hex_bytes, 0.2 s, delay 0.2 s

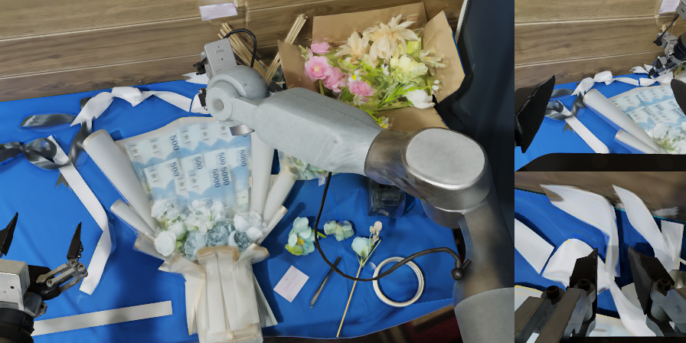R -81 1157 587, -17 87 47, 94 0 34, 25. L -305 903 249, 12 26 96, 99 0 -12, 92. Camera 1182, 0 94 34, 100 0 0

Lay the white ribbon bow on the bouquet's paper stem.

807803801800800800BC6800800800800800800000
